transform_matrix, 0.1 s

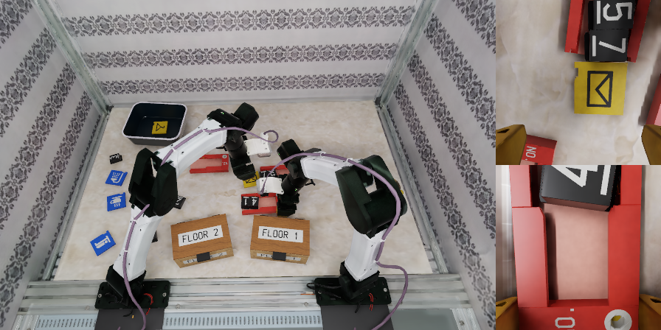R 279 -119 16, -2 34 -94, 100 6 0, 70. L 383 -14 81, 11 -21 -97, -97 -22 -6, 76. Camera -167 -41 893, 56 2 -83, -1 -100 -3
right matrix: -0.053 0.998 -0.023 0.279 0.938 0.058 0.342 -0.119 0.343 -0.004 -0.939 0.016; gripper: 0.070
left matrix: 0.199 -0.974 0.107 0.383 -0.952 -0.218 -0.213 -0.014 0.231 -0.059 -0.971 0.081; gripper: 0.076

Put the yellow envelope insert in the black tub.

right matrix: -0.053 0.998 -0.024 0.279 0.937 0.058 0.343 -0.119 0.344 -0.004 -0.939 0.016; gripper: 0.061
left matrix: 0.204 -0.978 0.041 0.372 -0.958 -0.208 -0.198 -0.015 0.203 0.002 -0.979 0.058
